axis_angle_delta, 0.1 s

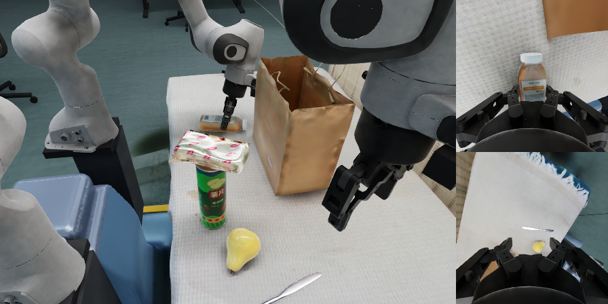R 538 -371 318, -1 0 -100, -89 -45 1, 85. L 431 251 25, -28 -15 -95, -20 -96 21, 53. Camera 330 -603 636, 10 75 -65, 99 -13 0

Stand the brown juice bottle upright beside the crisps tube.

right gripper: 8.5
left position: -0.1 -0.2 1.4; rotation: -0.69 -0.58 -0.43 0.2; gripper: 1.4
